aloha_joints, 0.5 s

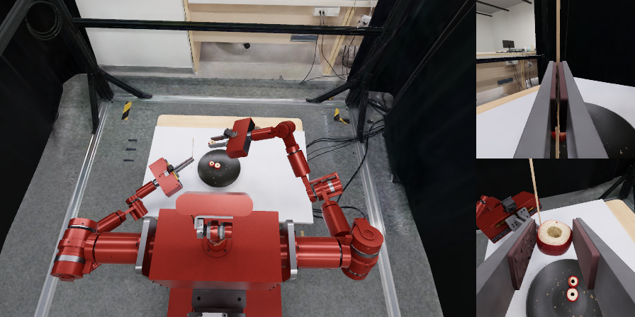R joints 154 -93 -116 -60 71 78 -40, 471 56 260, 13 86 -50, 98 -20 -9, 30. L joints -85 -66 132 -87 11 -35 -24, 448 159 147, 57 -80 17, -82 -58 0, 1. Camera -157 -42 1257, 49 -1 -87, 2 -100 2
[-1.486, -1.153, 2.310, -1.524, 0.188, -0.608, -0.427, 0.01, 2.683, -1.620, -2.027, -1.051, 1.243, 1.365, -0.694, 0.32]

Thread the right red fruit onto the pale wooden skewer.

[-1.486, -1.153, 2.310, -1.524, 0.188, -0.608, -0.427, 0.00, 2.845, -1.755, -1.959, -0.997, 1.163, 1.353, -0.501, 0.28]
